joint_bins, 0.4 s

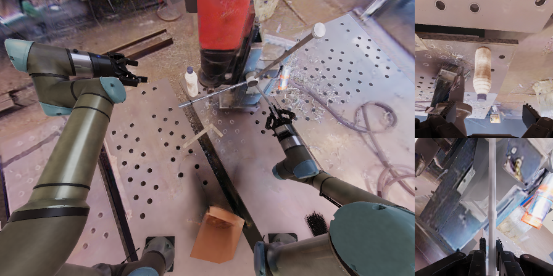R joints 74 -58 128 -234 -67 132, 666 -253 196, 96 13 -25, 26 -72 64, 14. L joints 97 -55 70 -132 -136 56, 792 335 304, 39 -68 -62, 87 50 0, 87. Camera 377 73 782, 25 -1 -97, -2 -100 1

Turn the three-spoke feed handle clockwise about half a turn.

130 131 128 125 127 133 40 128 128 128 128 128 128 254
